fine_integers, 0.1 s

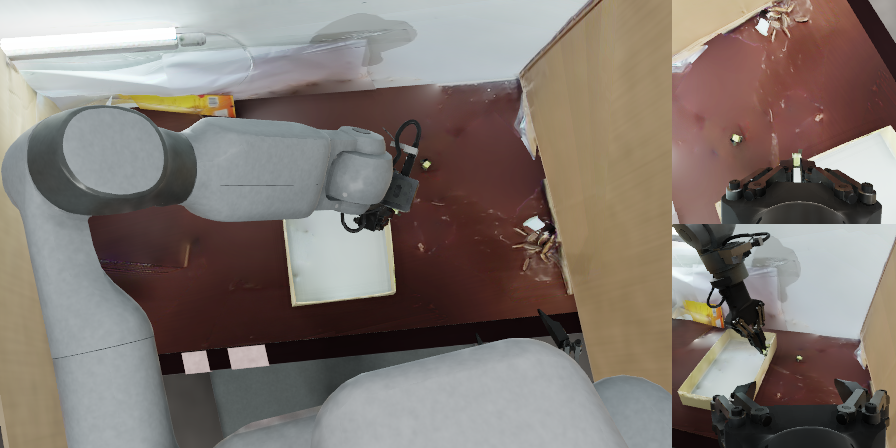R 125 -219 222, 85 13 -51, 14 -99 -2, 89. L 333 -121 93, -4 -27 -96, -84 53 -11, 9. Camera 123 16 1340, 16 -4 -99, -23 -97 0
12499,-21882,22219,-26482,-1625,-15131,8940,33344,-12136,9265,14152,-26000,3246,886

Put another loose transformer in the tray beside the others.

12515,-21886,22228,-26488,-1624,-15124,8940,35864,-10933,9205,12223,-27222,2926,388
